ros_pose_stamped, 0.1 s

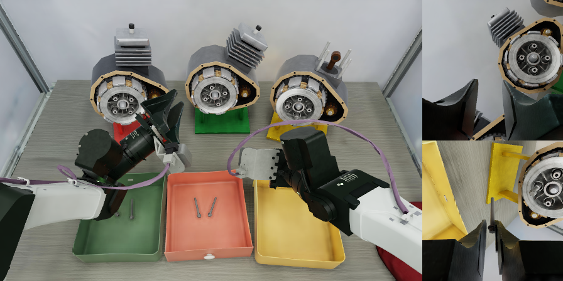R 375 -189 152, 75 8 -66, 66 -9 74, 9. L 450 79 247, 61 -76 23, -9 -35 -93, 31. Camera 4 0 709, 60 1 -80, 2 -100 0
right_pose: {position: {x: 0.3751, y: -0.1886, z: 0.1517}, orientation: {x: 0.660, y: 0.626, z: 0.328, w: 0.253}}
right_gripper: {position: 0.0093}
left_pose: {position: {x: 0.4501, y: 0.0786, z: 0.2472}, orientation: {x: -0.292, y: 0.549, z: -0.769, w: 0.148}}
left_gripper: {position: 0.0313}

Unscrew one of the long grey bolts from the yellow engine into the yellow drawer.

right_pose: {position: {x: 0.3479, y: -0.1800, z: 0.1406}, orientation: {x: 0.690, y: 0.622, z: 0.356, w: 0.107}}
right_gripper: {position: 0.0000}
left_pose: {position: {x: 0.4500, y: 0.0785, z: 0.2471}, orientation: {x: -0.293, y: 0.549, z: -0.769, w: 0.148}}
left_gripper: {position: 0.0315}
